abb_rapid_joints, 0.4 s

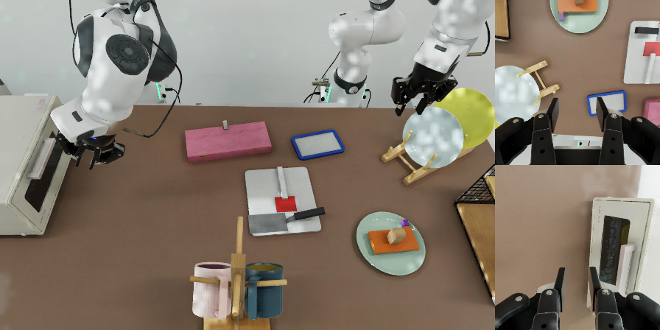R joints 27 9 -13 -98 -27 97 20, 584 -374 257, 0 -49 -87, 3 -87 49, 26. L joints -1 -18 -6 -115 -2 99 -7, 472 385 318, 0 0 -100, 8 -100 0, 50. Camera 1059 -28 894, -59 3 -81, 2 100 3
T_ROB_R: MoveAbsJ [26.7,8.5,-13.1,-97.8,-27.3,97.0,19.9], vmax, fine, tool0;
T_ROB_R: g_MoveTo 25.8;
T_ROB_L: MoveAbsJ [-0.7,-17.5,-5.9,-114.8,-2.3,99.0,-6.8], vmax, fine, tool0;
T_ROB_L: g_MoveTo 49.6;

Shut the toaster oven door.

T_ROB_R: MoveAbsJ [30.4,7.6,-10.1,-95.9,-25.2,91.8,25.8], vmax, fine, tool0;
T_ROB_R: g_MoveTo 25.9;
T_ROB_L: g_MoveTo 50.0;
